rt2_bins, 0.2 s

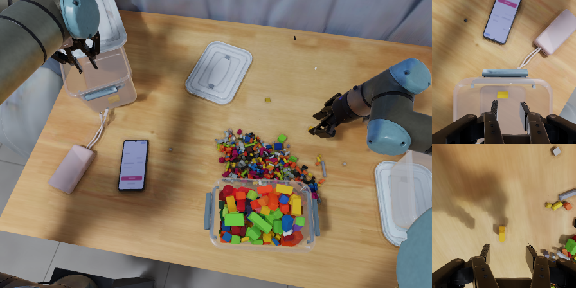R 602 -222 57, 9 34 -94, -97 24 0, 53. L 582 436 219, -3 -2 -100, -52 85 0, 33. Camera 151 3 804, 41 8 -91, 17 -98 0

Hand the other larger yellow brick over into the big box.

0 128 128 128 129 127 127 101 128 128 128 128 128 128 156
